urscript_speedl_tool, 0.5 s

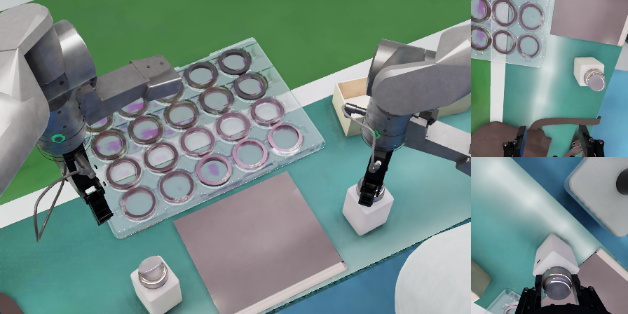R 195 899 498, 0 100 1, -37 1 -93, 39. L -188 781 422, 0 100 0, 60 0 -80, 70. Camera 996, 0 85 52, 100 0 0

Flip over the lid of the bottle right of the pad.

speedl(in_tool([0.000, -0.003, -0.005, -0.10, 0.02, -0.22]), a=5) # right
rq_move(2) # right
speedl(in_tool([0.021, 0.062, 0.051, -0.16, 0.01, 0.02]), a=5) # left
rq_move(0) # left
